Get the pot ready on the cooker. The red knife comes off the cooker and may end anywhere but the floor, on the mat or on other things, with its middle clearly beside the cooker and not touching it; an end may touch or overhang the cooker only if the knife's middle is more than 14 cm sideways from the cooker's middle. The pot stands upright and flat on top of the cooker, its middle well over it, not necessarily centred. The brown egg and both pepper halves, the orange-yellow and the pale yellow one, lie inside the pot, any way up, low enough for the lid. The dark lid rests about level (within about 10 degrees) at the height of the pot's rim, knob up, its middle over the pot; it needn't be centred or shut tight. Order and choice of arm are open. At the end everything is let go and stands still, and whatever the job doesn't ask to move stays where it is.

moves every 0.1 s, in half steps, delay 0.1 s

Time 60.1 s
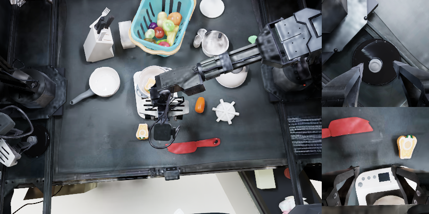C577 R503692280500597475600499497061 L389688266528591532575500434048

R495480490 L494502501
R495480490 L494502501
R495482492 L494502500
R497484494
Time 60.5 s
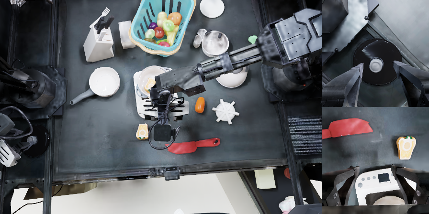C577 R502691280500597475600499497061 L388688266528590533575501434048

R496486496
R498488498
R498490498
R498494502
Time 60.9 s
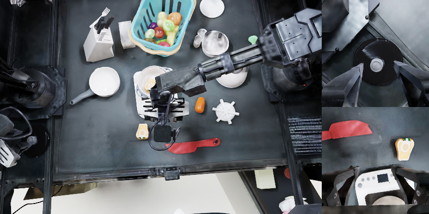C577 R502690279499597475600500497061 L388689266528590534575501434048

hold
hold
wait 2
R477490492 L500504500502508496500
R455478484500502500500 L500506498505518492500
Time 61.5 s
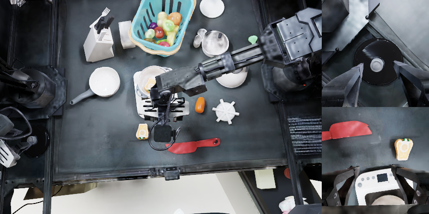C577 R501688279498597474600501497061 L388689266528590534575501434048

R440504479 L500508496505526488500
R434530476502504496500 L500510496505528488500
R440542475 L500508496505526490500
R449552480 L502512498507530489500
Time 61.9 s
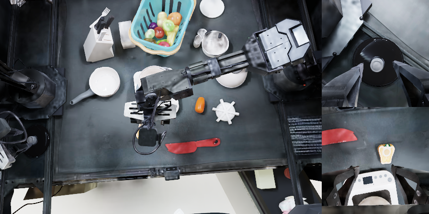C577 R490686275496597474600502495061 L387690265538587532565499424048

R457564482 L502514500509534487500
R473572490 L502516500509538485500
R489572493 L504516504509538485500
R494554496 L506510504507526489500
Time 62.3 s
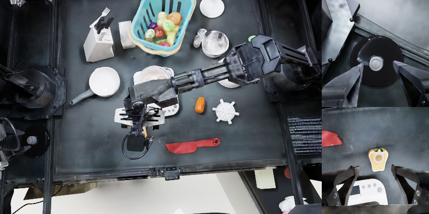C577 R483695273497597475600502494061 L386692264550582526549498413048

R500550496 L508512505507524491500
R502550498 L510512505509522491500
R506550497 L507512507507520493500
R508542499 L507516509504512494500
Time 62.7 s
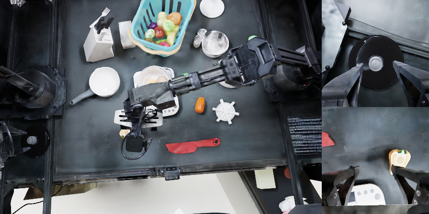C577 R482700273495597475600503493061 L386694263558579521536498407048

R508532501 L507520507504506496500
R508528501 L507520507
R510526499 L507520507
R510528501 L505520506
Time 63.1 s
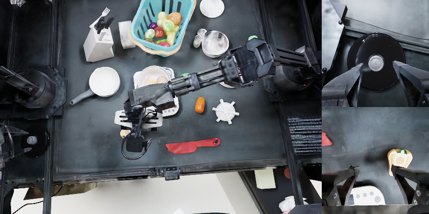C577 R482701273495597475600503493061 L386696263560578520533499406048

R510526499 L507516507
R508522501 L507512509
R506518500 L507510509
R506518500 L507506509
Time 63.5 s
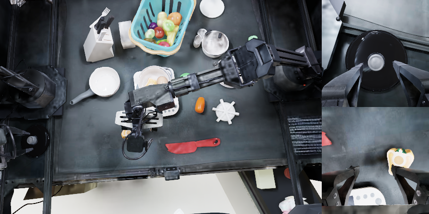C577 R482703273496597475600502494061 L386699263560578520533499406048

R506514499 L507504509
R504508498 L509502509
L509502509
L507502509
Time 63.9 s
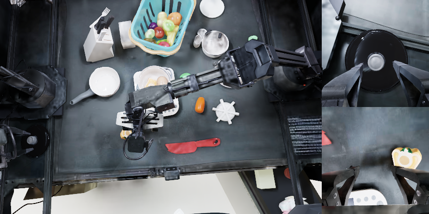C577 R483705273498597475600501494061 L386699263560578520533499406048

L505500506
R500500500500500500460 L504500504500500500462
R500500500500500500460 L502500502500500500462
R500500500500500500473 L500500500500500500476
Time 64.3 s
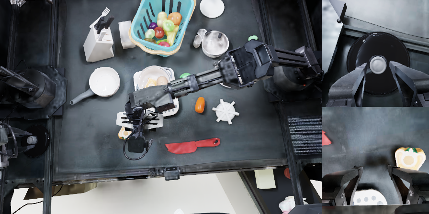C577 R483705273498597475600501494038 L386700264560577521532500405031

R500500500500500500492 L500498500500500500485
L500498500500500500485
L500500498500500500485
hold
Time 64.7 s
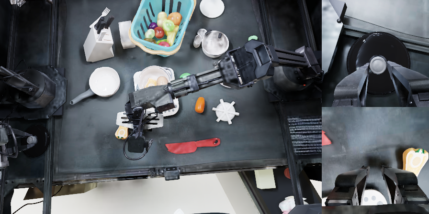C577 R483705273498597475600501494021 L386700264560577521532500405026

hold
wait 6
R500500500500500500524
R500500500500500500524
R500500500500500500513
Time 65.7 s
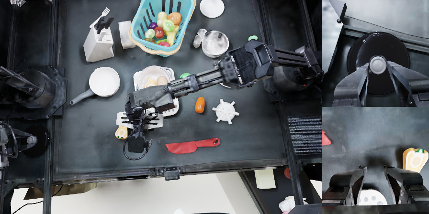C577 R483705273498597475600501494037 L387700264560577521532500405026

hold
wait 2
R500470500
R500442500
R488420503492504503518
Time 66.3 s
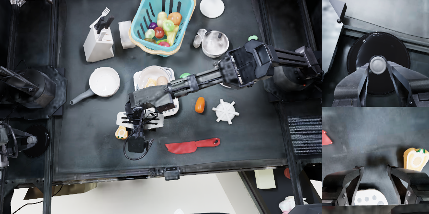C577 R484704273499597475600500495044 L387700264560577521532500405026

R474408504485508507518
R467418507473512510510
R467434513465518511500
R466450519463520513500
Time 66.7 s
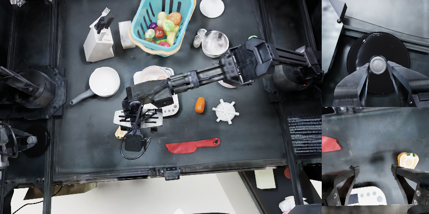C577 R482696271499594466600499493061 L387700264561577521532500405026

R468458521461520513500
R473462516461518511500
R473464514463518511500
R479466512475514510500
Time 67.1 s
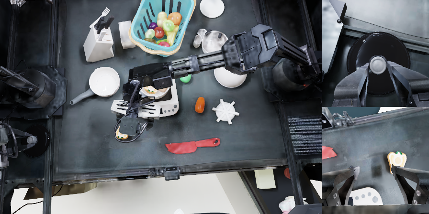C577 R478693272490584446599501484061 L387700264561577521532500405026

R479466512477512508500
R479468510473512508500
R479472512475512508500
R477472516477514508500
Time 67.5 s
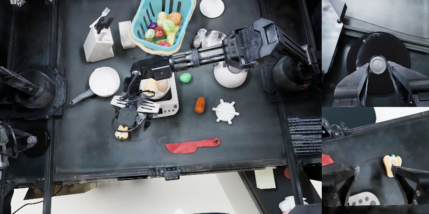C577 R476692272485575435598500478061 L387700264561577521532500405026

R479472516477512506500
R483472515485510507500
R489474513492506505500
R493478511
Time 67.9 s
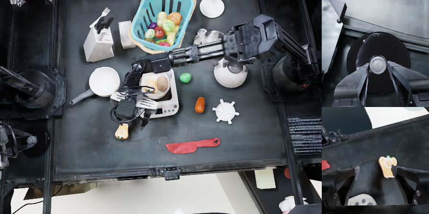C577 R474692273480567429596500473061 L387700264561577521532500405026

R493474509
R491476513
R491474511
R491476511
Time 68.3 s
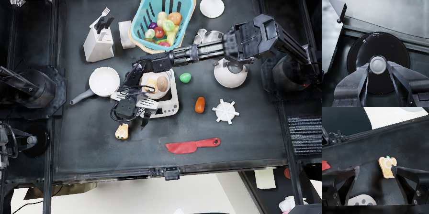C577 R474691273480566428596500473061 L387700264561577521532500405026

R495486508
R498492504
R498496500
hold
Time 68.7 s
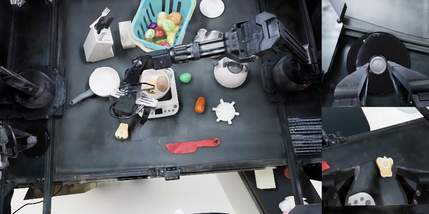C577 R473689275478566428596501472061 L387700264561577521532500405026

hold
R486508495508504497500
R473518492516510495500
R467540487523514490500
R470560479527516488500
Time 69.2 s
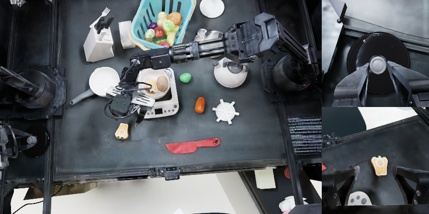C577 R470687276475568431595502468061 L387700264561577521532500405026

R480568478521510492500
R486562481512502495500
R489556489506500497500
R493544491
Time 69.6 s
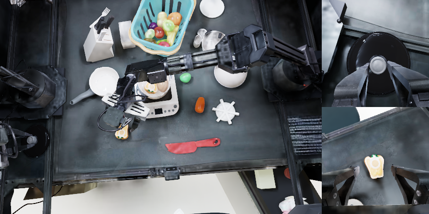C577 R466695273474577442592502462061 L387700264561577521532500405026

R499540494
R501538492
R501540492
R501540492
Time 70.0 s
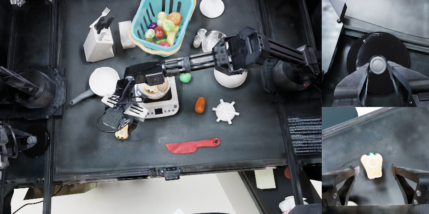C577 R464698274474578442592502461061 L387700264561577521532500405026

R503538490
R503534490
R503532490
R505532490
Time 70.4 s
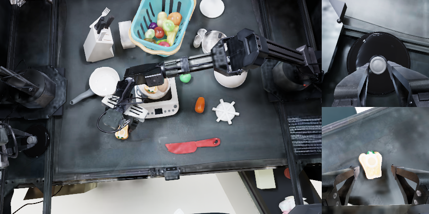C577 R464700274474578443592502461061 L387700264561577521532500405026

R505528490
R505522490
R505522490
R505522490
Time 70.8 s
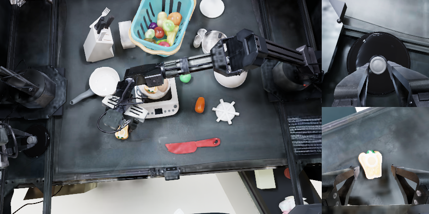C577 R464702274474578443592502461061 L387700264561577521532500405026

R505518490
R503510492
R500504496
hold
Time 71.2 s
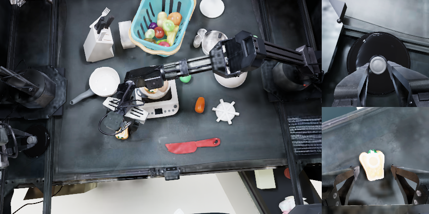C577 R464704273475578443592501461061 L387700264561577521532500405026

R500500502500500500460
R500500502500500500460
R500500502500502498473
R500500502500502498482
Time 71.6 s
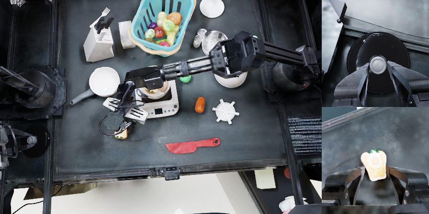C577 R464704272475578443592501462040 L387700264561577521532500405026

R500500502500500500482
R500500502500500500482
R500500500
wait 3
R503470508
R507438515
R521412542500508500490
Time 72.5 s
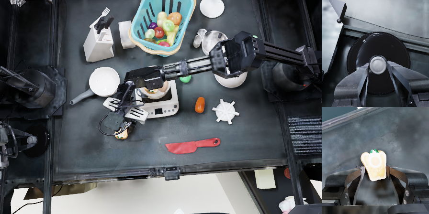C577 R465703272476578443593501462040 L387700264561577521532500405026

R530392571500516502490
R534392597500520502490
R537400607500522502490
R542408604500520502490
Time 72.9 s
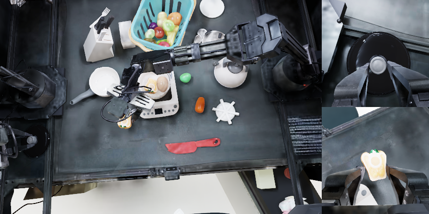C577 R471689283472578444590500456040 L387700264561577521532500405026

R544410600500520502490
R543426590500518502490
R541442582500518500490
R540454576498518500490
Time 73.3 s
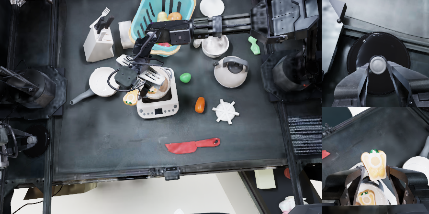C577 R478675299466578448584502446040 L387700264561577521532500405026

R540480574498516500490
R536498571500514500490
R531508563500510500490
R524508552500508500490
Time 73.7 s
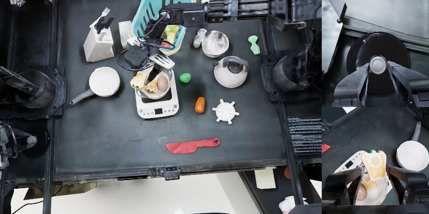C577 R483672309462578450580501440040 L387700264561577521532500405026

R519506536
R516508527500504500490
R514512521
R512514521500504500490
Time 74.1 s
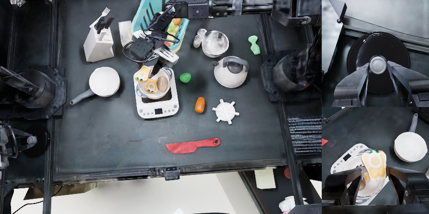C577 R486674316460578452578501437040 L387700264561577521532500405026

R510512523
R510510521500506500490
R510510519
R510510519
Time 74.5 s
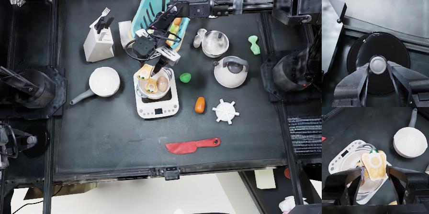C577 R487676318459578453577501436040 L387700264561577521532500405026

R508508519
R507504513
R505500510
R505500506
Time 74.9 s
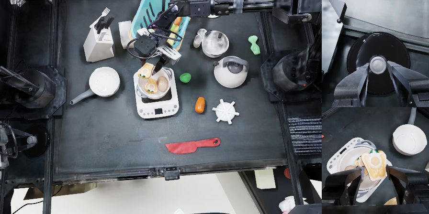C577 R488678320459578453576501435040 L387700264561577521532500405026

R505500506
R505500506
R503500506
R502498504
hold
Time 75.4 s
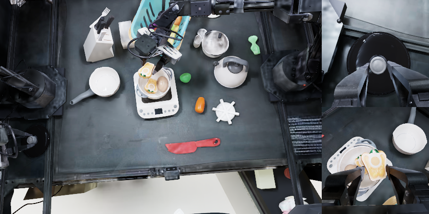C577 R488678321459578453576501435040 L387700264561577521532500405026

hold
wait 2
R510494475
R516486455
R514486455
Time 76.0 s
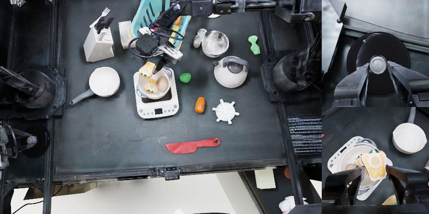C577 R489677320458578453576501434040 L387700264561577521532500405026

R510508457
R506530470
R504536478
R504530480
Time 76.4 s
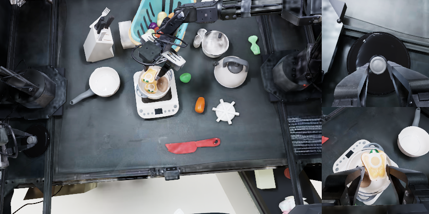C577 R491677315458578454575502434040 L387700264561577521532500405026

R503530484
R503532488
R501534488
R501536488
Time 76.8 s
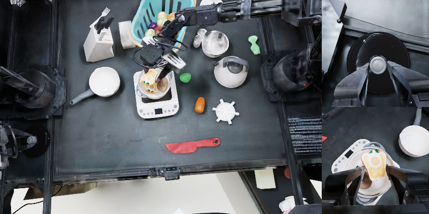C577 R491680315457577454575503434040 L387700264561577521532500405026

R503536488
R503534486
R503530488
R503528488
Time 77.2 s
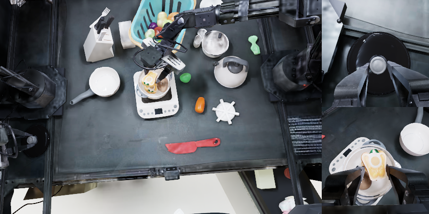C577 R491682315457577454575503434040 L387700264561577521532500405026

R503524486
R503522486
R503520488
R503518488
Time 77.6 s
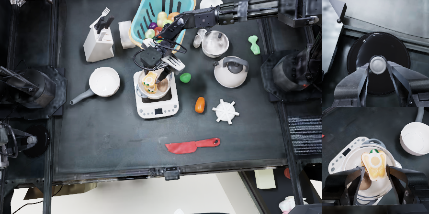C577 R491683315457577454575503434040 L387700264561577521532500405026

R503518488
R503514490
R503508492500500498514
R500504498500500500509
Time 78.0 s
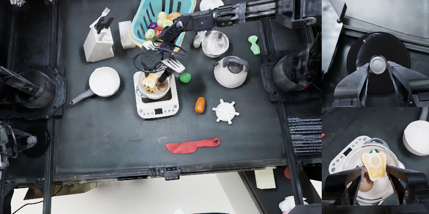C577 R491685313458578453576501435041 L387700264561577521532500405026

R500502500500502500505
hold
hold
hold
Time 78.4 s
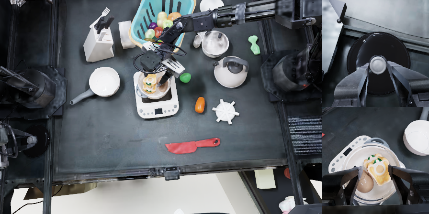C577 R491686313458578453576501435048 L387700264561577521532500405026

hold
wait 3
R504468504 L500468502
R507440507 L500436502
R534418529500506502500 L500398498
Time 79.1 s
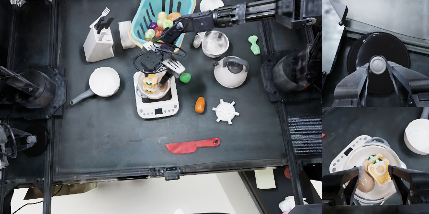C577 R492685313459578453575500434048 L387697265561576521532501405026

R554410553502512504500 L502380496
R565434568502516504500 L524400498496500504490
R566460570502516502500 L546426502496498506490
R565474562502514502500 L558444503496498506490
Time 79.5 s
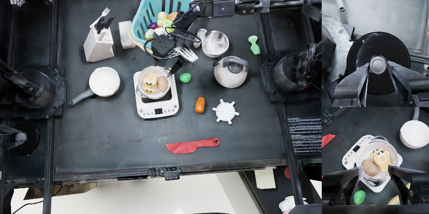C577 R501673319456578455571500430048 L390680265560577521531501405026

R565478558502512502500 L570462508
R564480555502514502500 L575478512496500504490
R565482558500514500500 L583490517
R543488540500510500500 L555496511
